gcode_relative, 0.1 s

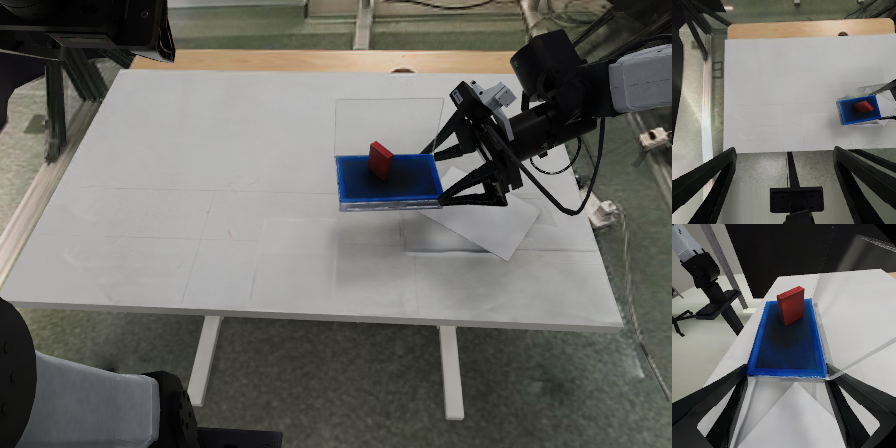R 350 28 82, -24 89 -39, 97 21 -13, 85. L 278 351 314, 49 -1 -87, -3 -100 0, 98. Camera -80 126 546, 59 6 -80, 6 -100 -3

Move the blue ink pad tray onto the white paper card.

T1 G91 G1 X-2.7 Y-7.7 Z-0.2 A0.0 B0.3 C-2.3 S78.7
